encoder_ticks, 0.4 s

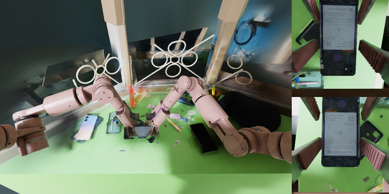R joints -42 107 99 -54 16 92 -75, 483 1 95, -4 44 -90, 100 9 0, 71. L joints -138 -95 143 -76 -44 81 14, 479 50 99, 2 -33 -94, -100 -9 1, 78. Torso joints 14. Base. Camera 59 1 699, 75 0 -66, 0 -100 0
1565,3260,3176,1428,2228,3094,1192,71,475,969,3672,1181,1542,2975,2204,78,14,0,0,2048

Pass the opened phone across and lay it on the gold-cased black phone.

1565,3260,3176,1429,2228,3094,1192,31,474,970,3671,1177,1542,2977,2204,81,14,0,0,2048
